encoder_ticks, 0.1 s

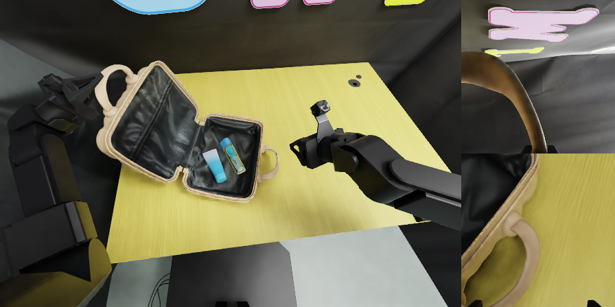R joints -31 51 68 -125 -49 -44 44, 484 -171 192, 61 27 -74, 40 -92 0, 49. L joints 13 -17 26 88 113 11 -72, 572 316 319, 64 -72 25, -20 16 97, 7. Torso joints 39. Base. Camera 218 26 610, 49 -2 -87, 0 -100 2
1700,2626,2826,631,1490,1551,2549,49,2193,1858,2345,3051,3336,2168,1234,7,39,0,0,2048

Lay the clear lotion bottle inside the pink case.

1700,2626,2826,631,1490,1551,2549,51,2193,1842,2361,3025,3344,2166,1224,4,39,-3,-3,2040
